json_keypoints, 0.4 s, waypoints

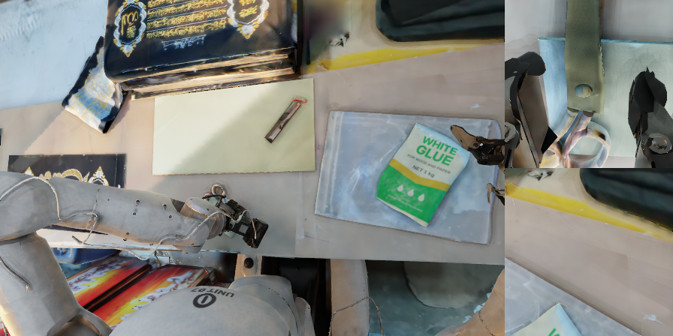R 455 -442 237, 89 37 -27, 39 -92 2, 120. L 224 107 23, -1 1 -100, -91 42 1, 45. Camera 300 -199 818, 8 30 -95, 3 -95 -30
{"right": {"points": [348.6, -486.7, 268.7, 427.6, -377.2, 235.6, 482.8, -506.1, 237.9]}, "left": {"points": [225.8, 106.5, 143.5, 195.0, 121.1, 23.9, 254.0, 93.5, 23.0]}}

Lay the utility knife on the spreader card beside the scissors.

{"left": {"points": [253.1, 93.7, 177.8, 221.5, 101.5, 57.6, 284.7, 81.4, 58.0]}}
